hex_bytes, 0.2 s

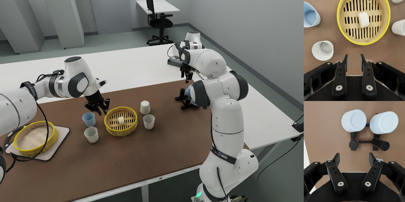R 245 703 1001, 0 100 1, 31 1 -95, 70. L -273 675 634, 16 99 3, 99 -16 5, 29. Camera 897, 0 68 74, 100 0 0

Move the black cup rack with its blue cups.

done
